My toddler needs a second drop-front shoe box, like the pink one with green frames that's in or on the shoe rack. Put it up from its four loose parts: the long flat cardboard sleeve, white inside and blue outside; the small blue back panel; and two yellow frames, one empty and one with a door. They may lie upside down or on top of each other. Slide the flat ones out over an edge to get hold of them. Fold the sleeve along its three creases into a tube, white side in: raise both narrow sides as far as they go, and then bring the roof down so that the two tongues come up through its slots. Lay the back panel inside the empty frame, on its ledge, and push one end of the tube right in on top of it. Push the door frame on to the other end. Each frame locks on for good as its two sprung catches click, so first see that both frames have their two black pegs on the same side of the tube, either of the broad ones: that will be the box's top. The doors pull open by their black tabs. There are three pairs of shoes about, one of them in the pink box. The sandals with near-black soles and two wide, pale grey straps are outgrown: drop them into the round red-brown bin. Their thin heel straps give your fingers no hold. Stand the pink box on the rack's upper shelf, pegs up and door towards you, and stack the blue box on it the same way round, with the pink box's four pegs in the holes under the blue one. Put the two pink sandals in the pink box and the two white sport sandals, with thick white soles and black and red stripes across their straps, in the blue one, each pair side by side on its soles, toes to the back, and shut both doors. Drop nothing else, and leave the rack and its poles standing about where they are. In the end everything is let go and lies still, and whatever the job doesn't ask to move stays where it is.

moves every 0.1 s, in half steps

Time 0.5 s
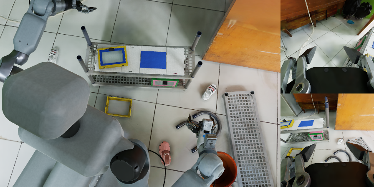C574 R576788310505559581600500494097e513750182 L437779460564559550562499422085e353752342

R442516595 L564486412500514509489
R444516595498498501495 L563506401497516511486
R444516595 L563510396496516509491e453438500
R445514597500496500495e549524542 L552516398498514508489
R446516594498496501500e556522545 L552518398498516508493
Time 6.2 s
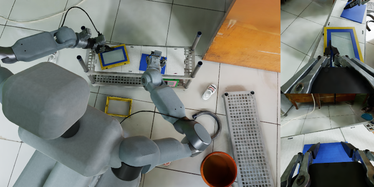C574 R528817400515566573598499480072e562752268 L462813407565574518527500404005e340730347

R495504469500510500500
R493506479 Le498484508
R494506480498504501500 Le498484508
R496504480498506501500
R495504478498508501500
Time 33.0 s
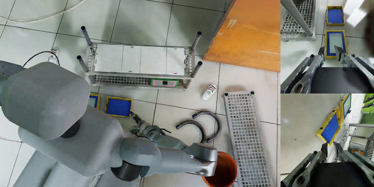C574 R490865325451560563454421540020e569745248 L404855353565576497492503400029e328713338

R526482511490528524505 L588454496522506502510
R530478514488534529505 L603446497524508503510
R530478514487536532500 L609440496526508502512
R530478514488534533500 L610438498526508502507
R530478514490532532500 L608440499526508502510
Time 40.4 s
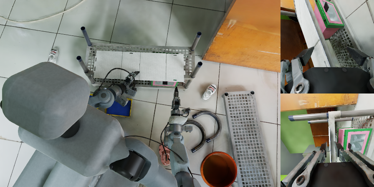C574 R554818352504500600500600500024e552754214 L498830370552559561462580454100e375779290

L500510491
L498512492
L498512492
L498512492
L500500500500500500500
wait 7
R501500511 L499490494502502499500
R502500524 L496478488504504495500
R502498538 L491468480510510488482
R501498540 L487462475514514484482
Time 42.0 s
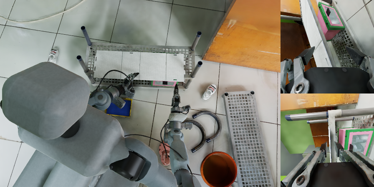C574 R554818357504501600499600499024e551756216 L498826367558554561464584460091e370777289

R501500540 L478468471517518482468
R503500539 L477468469520522478478
R503500535502500499496 L472480472522522477467e434460487
R502500529 L471484475522520477477e446464492
R501502520500500500494 L465502485518516479466
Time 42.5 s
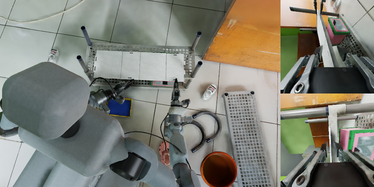C574 R554818365504500600499600500021e550759222 L492819359578528555478596482044e354769287

R501500515 L464510492519514476477
R502500508 L463522504517512477470
R500500504 L464532513516510480480
L474526532514506484479
L482520543512502484488
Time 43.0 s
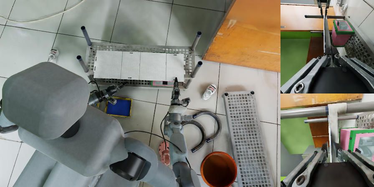C574 R555818366504500600499600500018e550760223 L485823361587505550496600497002e352768291

R501500502499500498489 L495508541509500491500
R501500502499500498489 L500504534504498495500
R500498500502498499486 L504494525
R500498500502498499493 L504492520
L502492512
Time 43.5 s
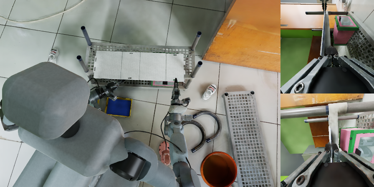C574 R555818366504500600500600500004e550760223 L485825367586501550500600499000e356770293

L502492508
L502494504
L502494504
L502494504
L501496502
hold
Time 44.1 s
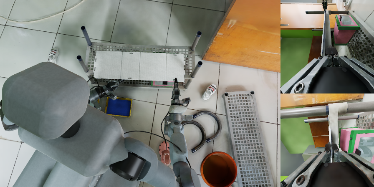C574 R555818366503500600500600500004e550760223 L485824368586500550500600500000e356770294

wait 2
L505494497
L510490497
R500492500499500485497 L508480498
R500484500497500470497 L506474499502502499500
R497480499497500465497 L505470502
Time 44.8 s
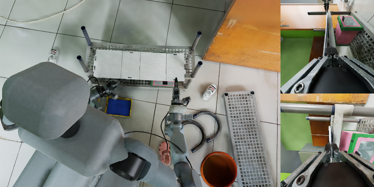C574 R555816366504500600514599499004e552758222 L487820367587499550500600500000e355770294

R496480500500500466497 L507474505501502497500
R491480500500500466497 L506472506
R491480500498500467497 L503472510501502497500
R489480501498500467497 L503472510
R487480500500498466497e504492491 L503478510502502499500
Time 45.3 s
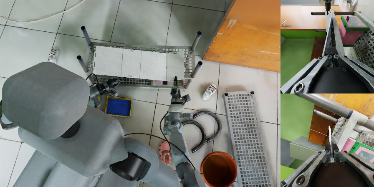C574 R553812367504500600545589499004e555755221 L488814369588498548502600501000e354769295

R487482500500498466497e502494492 L503478510500504500500
R488482499500500466497 L504478512
R487482500498500467497 L506476515499502503500
R482482500498500467497 L508478511498502505500
R479484500500498466497e496500488 L507476510498502505500
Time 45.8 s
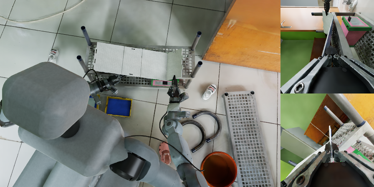C574 R551808367504499600572570497004e556753220 L490810371589501546499600499000e352767298

R478484501500498466497e488504486 L508474507497502504500
R481486499498500467497 L510476506499502503500
R479486500498500467497 L514476504499502503500
R478488501500498466497e486508487 L514480501498502505500
R476488502500498466497e475514484 L514478501498502505500
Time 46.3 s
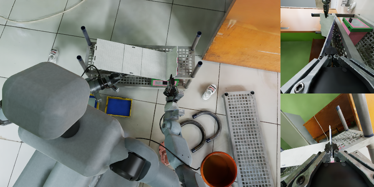C574 R546805367503499600590543498004e554754218 L492806371590506544494600497000e350766299

R481492499499500469497 L513478502497502504500
R481492499499500469497 L515480503497502504500
R478492501500500466497e479512486 L517482502498502505500
R475494500499500464497e471518484 L519480501498502505500
R477500499498500467497 L521478500499502503500
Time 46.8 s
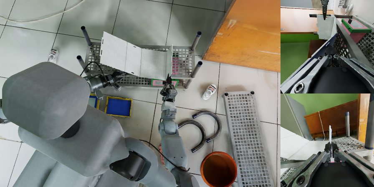C574 R542803367504498600599512497004e550757216 L496804371590513542488599494000e350766301

R476502497498498467497 L522476499498504501500
R483504498497498481497 L524478498498504501500
R486506499e478512489 L523480497499504503500
R490500498e476514490 L518486495
R493498499 L514488497
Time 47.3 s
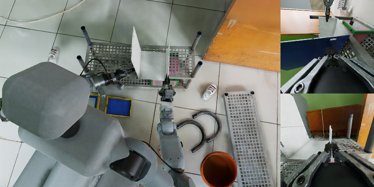C574 R540804367503500600600500497004e547758214 L500801372590516540486599494000e352767304

R494496501 L514494497498502501500
R491498500 L516494496
R493498499 L513492495499502503500
R493498499e484510495 L513494495e504502512
R494498501e480510492 L512494498
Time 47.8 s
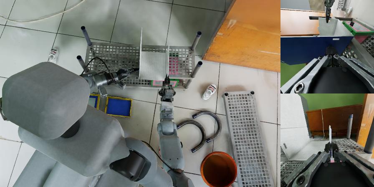C574 R540804367503500600600500497004e546759213 L503800372590518539484598493000e353768305

R494498501 L508498498
R493498499 L504500495
R493498499 L503500496
R491498500 L503500496
R491498500 L503500496
R491498500 L503498496
R491498500 L503498496
R491498500 L503498496
R493498499 L503498496
R493498499 L503498496
R494498501 L501472497
R494500501 L499446498498502501500
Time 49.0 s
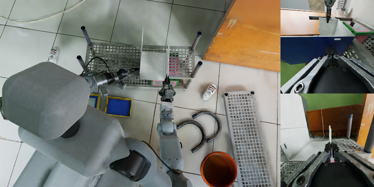C574 R540804367503500600600500497004e544760213 L503798371590519539482598492000e353768306

R494500501 L500424500500504500500
R496500500e485508497 L500422500500504500500
Re484510495 L500422500500504500500
L498422501501504502500
R504504498 L511424503500504504500
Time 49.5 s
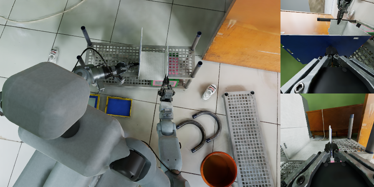C574 R539804367502499600600500498004e542761212 L502782371591523536479597491000e350765311

L521432505498502510500
L528444506497502511500
L531456504496502509500
Re485508497 L534474504495502512500
Re482510496 L536476504495502512500
